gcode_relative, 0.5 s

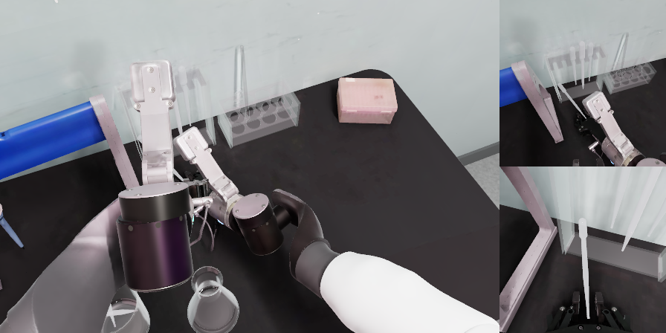R 697 34 13, 80 32 -51, 38 -92 1, 20. L 542 60 240, 66 -12 -74, -18 -98 0, 23. Camera 183 73 796, 53 -18 -83, -32 -95 0

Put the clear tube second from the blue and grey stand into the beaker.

T1 G91 G1 X-0.4 Y-0.7 Z-1.2 A-0.1 B0.1 C0.0 S0.0
T2 G91 G1 X0.0 Y0.0 Z0.0 A0.0 B0.0 C0.0 S24.0
